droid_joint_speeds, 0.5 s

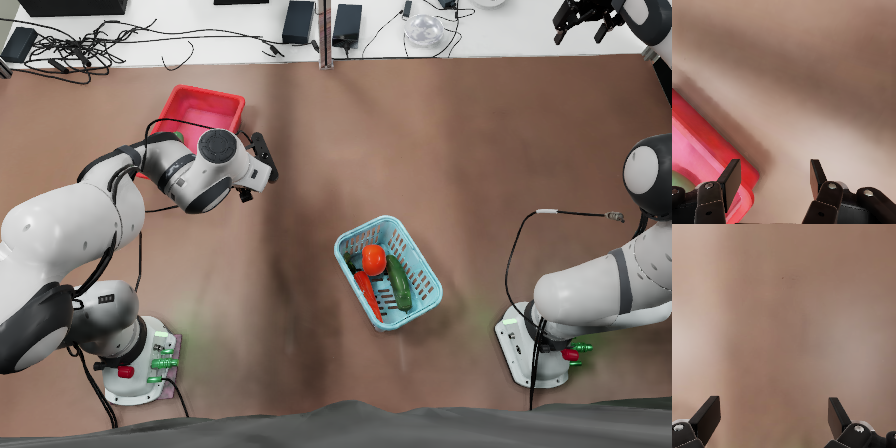R joints -2 4 -1 -86 -2 89 -7, 569 -569 465, -4 -2 -100, 3 -100 2, 88. L joints 12 -18 -57 -150 2 150 23, 384 242 189, 31 7 -95, -88 -35 -32, 60. Camera -185 16 1182, 40 -2 -92, -4 -100 1

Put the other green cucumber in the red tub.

[0.00, 0.00, 0.00, 0.00, 0.00, 0.00, 0.00, 0.00, -0.45, 0.07, -0.10, 0.06, 0.00, 0.13, 0.33, 0.32]
